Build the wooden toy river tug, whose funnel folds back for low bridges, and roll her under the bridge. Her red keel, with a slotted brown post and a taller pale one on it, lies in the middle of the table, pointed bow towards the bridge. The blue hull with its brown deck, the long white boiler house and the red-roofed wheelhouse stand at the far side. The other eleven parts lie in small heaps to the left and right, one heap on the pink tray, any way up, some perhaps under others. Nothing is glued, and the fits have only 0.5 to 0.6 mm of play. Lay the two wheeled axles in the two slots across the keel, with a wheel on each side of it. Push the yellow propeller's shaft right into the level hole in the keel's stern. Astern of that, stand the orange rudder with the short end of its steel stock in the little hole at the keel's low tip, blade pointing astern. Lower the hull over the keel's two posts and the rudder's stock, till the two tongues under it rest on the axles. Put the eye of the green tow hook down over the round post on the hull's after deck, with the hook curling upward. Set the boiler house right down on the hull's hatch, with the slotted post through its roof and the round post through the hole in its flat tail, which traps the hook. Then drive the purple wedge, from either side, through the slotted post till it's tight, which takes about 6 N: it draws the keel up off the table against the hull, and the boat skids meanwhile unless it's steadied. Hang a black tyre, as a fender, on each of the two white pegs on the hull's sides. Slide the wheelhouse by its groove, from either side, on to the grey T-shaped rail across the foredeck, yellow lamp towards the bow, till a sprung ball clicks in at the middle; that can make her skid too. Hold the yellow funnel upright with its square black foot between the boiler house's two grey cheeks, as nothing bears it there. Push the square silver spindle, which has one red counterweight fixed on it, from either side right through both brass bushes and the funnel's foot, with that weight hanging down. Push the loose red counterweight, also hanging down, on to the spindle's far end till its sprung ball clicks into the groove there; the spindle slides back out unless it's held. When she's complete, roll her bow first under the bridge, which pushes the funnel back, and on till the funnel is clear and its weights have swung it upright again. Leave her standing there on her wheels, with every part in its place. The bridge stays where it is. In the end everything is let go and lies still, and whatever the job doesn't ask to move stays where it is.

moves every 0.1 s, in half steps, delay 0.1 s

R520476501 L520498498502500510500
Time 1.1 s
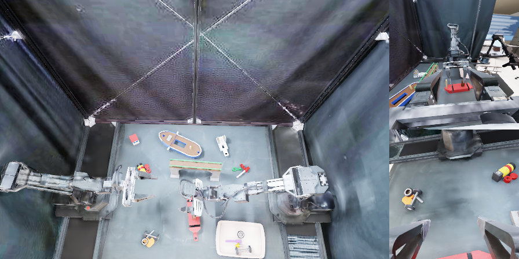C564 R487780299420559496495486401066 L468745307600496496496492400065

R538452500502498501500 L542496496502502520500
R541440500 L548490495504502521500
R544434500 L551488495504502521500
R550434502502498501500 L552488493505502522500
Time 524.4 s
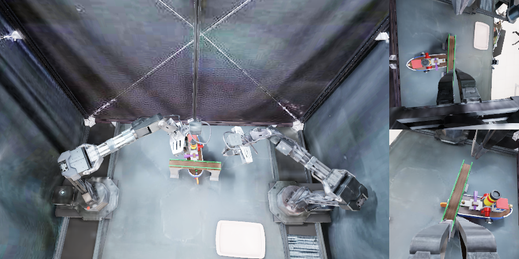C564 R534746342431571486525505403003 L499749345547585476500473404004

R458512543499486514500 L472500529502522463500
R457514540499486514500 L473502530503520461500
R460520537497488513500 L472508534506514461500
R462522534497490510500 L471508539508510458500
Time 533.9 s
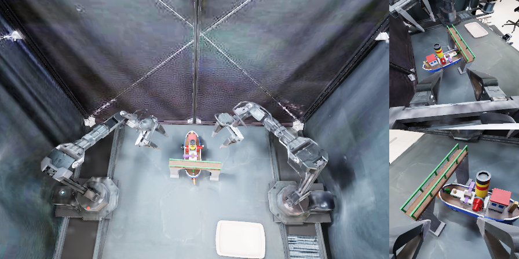C564 R531766364436562454546483413065 L471766363577554466460500408064

hold
hold
hold
hold
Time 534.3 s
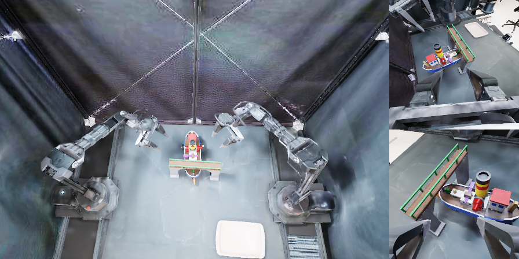C564 R531766364436562454546483413065 L471766363577554466460500408064

done
